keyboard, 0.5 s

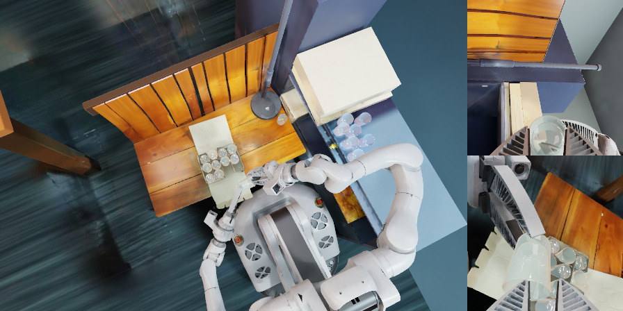R 76 1158 93, -60 80 -1, -58 -43 69, 27. L 28 1193 43, 36 -33 87, -18 -94 -28, 36. Camera 1468, 0 99 16, 100 0 0

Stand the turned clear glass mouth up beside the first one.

R> a4 f2 s1 x4 L> x4
